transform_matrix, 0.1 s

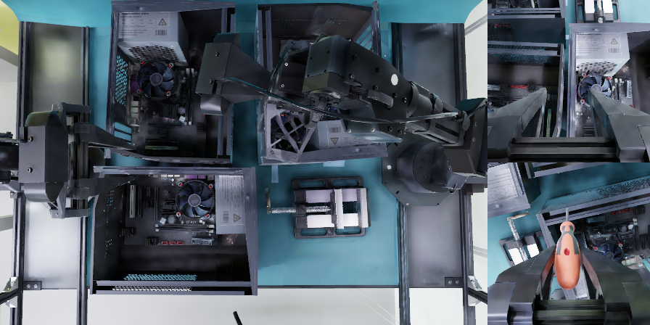R 75 -44 365, 1 10 -99, 98 -20 -1, 21. L 2 188 357, 0 -71 -70, -100 -1 1, 41. Camera -19 14 830, 5 -2 -100, -1 -100 2
right matrix: 0.196 0.981 0.009 0.075 0.975 -0.196 0.102 -0.044 0.102 -0.012 -0.995 0.365; gripper: 0.021
left matrix: 0.010 -1.000 0.003 0.002 -0.700 -0.009 -0.714 0.188 0.714 0.005 -0.700 0.357; gripper: 0.041

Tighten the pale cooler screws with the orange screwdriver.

right matrix: 0.268 0.963 0.003 0.101 0.963 -0.268 0.044 -0.068 0.043 -0.009 -0.999 0.371; gripper: 0.000
left matrix: 0.010 -1.000 -0.002 0.001 -0.706 -0.005 -0.708 0.187 0.708 0.009 -0.706 0.353; gripper: 0.042
